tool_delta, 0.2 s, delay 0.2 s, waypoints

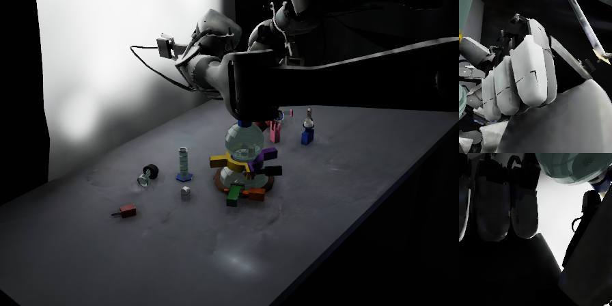R 37 536 1217, -83 52 -21, -2 -40 -91, 62, tips 42 117 70, 45 30 77, 27 74 5, 40 74 -9, 51 73 -27. L -38 506 1235, 30 85 43, 29 -51 81, 16, tips 36 -94 67, 35 -50 69, 12 -75 5, 24 -76 -10, 38 -77 -26. Camera 737, 0 51 86, 100 0 0

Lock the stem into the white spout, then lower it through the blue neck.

R497497499499499501456t500500500r500500500 L496501501501499501484t500500500i500500500l500500500
